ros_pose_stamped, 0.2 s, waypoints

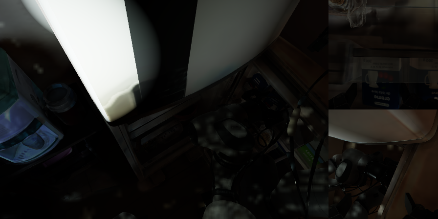R 276 -456 499, -14 64 -75, 42 -65 -63, 89. L 240 -430 299, 11 -98 -19, 99 11 -1, 78. Camera 16 62 906, 46 -16 -87, -33 -95 0
right_pose: {position: {x: 0.2763, y: -0.4561, z: 0.4987}, orientation: {x: -0.908, y: -0.227, z: -0.012, w: 0.351}}
right_gripper: {position: 0.0892}
left_pose: {position: {x: 0.2399, y: -0.4303, z: 0.2988}, orientation: {x: 0.510, y: 0.578, z: -0.428, w: 0.472}}
left_gripper: {position: 0.0777}

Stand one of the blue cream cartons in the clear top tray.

right_pose: {position: {x: 0.2763, y: -0.4561, z: 0.4987}, orientation: {x: -0.909, y: -0.227, z: -0.011, w: 0.351}}
left_pose: {position: {x: 0.2411, y: -0.4294, z: 0.2986}, orientation: {x: 0.511, y: 0.570, z: -0.428, w: 0.480}}
left_gripper: {position: 0.0378}
